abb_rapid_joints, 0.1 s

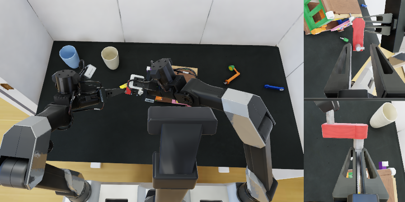R joints 55 117 -97 12 -2 -40, 338 102 247, 40 68 -61, 90 -19 38, 8. L joints -6 81 -39 -17 -55 -25, 306 163 267, 39 -86 -33, -40 -48 78, 29. Camera -30 40 968, 39 1 -92, 1 -100 -1
T_ROB_R: MoveAbsJ [54.6,117.0,-96.6,11.8,-2.2,-39.9], vmax, fine, tool0;
T_ROB_R: g_MoveTo 7.6;
T_ROB_L: MoveAbsJ [-5.6,81.4,-39.2,-17.1,-54.6,-24.8], vmax, fine, tool0;
T_ROB_L: g_MoveTo 28.6;

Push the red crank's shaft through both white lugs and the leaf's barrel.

T_ROB_R: MoveAbsJ [54.2,116.5,-88.7,6.3,3.2,-48.7], vmax, fine, tool0;
T_ROB_R: g_MoveTo 0.0;
T_ROB_L: MoveAbsJ [-11.0,81.8,-47.6,-3.5,-47.7,-24.9], vmax, fine, tool0;
T_ROB_L: g_MoveTo 29.6;
